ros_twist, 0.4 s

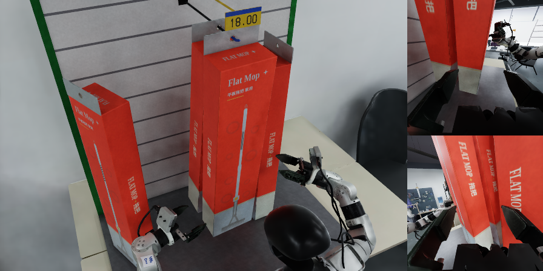R 324 -149 357, 46 81 36, 89 -43 -18, 82. L 302 150 277, 29 -96 2, -96 -29 -1, 82. Camera -360 359 1104, 74 -28 -61, -38 -93 -3

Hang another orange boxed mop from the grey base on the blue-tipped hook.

right_twist: {linear: {x: 0.013, y: -0.026, z: -0.241}, angular: {x: -0.49, y: 0.45, z: -0.74}}
right_gripper: {position: 0.082}
left_twist: {linear: {x: -0.057, y: 0.015, z: 0.102}, angular: {x: -0.58, y: -0.17, z: 0.14}}
left_gripper: {position: 0.082}
